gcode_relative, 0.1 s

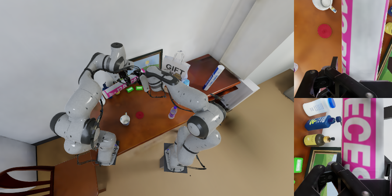R 500 115 425, 28 85 -45, 35 35 87, 66. L 433 174 442, 1 0 -100, 71 71 1, 89. Camera -197 -36 1244, 52 2 -85, 7 -100 2

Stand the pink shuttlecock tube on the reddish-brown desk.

T1 G91 G1 X0.0 Y0.0 Z0.0 A0.0 B0.0 C0.0 S54.9
T2 G91 G1 X0.9 Y14.4 Z12.3 A-0.1 B0.0 C1.0 S88.8
